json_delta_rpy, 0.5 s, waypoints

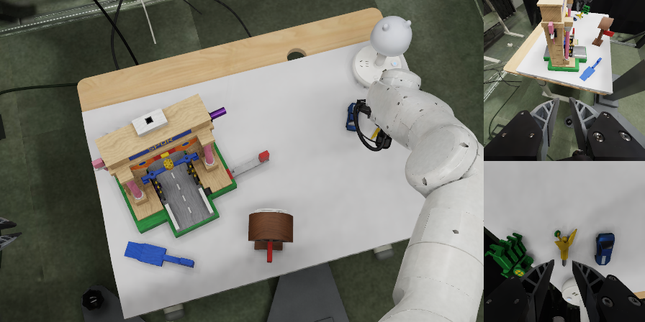R 479 -495 74, 20 -27 -94, 54 83 -13, 30. L 391 328 222, 15 -61 -78, -97 -24 0, 17. Camera 83 -37 1230, 31 -8 -95, -26 -96 0

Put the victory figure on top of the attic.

{"right": {"position": {"x": 5.3, "y": -5.5, "z": -33.5}, "rotation": {"roll": 0.5, "pitch": 0.0, "yaw": -0.1}, "grip": 0.36}, "left": {"position": {"x": 0.2, "y": 0.0, "z": 0.3}, "grip": 0.22}}
